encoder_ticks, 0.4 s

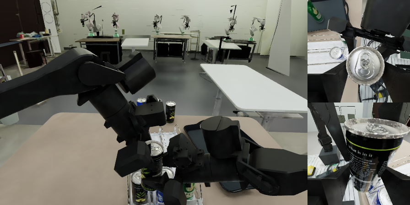R joints 59 87 57 7 -15 -6, 197 12 210, 23 90 -37, 97 -25 -1, 48. L joints -57 112 126 -77 17 27, 202 10 258, -1 -52 -86, -100 -3 3, 48. Camera -91 12 552, 88 -1 -47, 0 -100 2
2725,3033,2701,2124,1879,1983,48,1402,3321,3482,1167,2240,2356,48

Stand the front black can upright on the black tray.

2725,3033,2702,2123,1879,1983,6,1402,3321,3481,1167,2240,2355,63
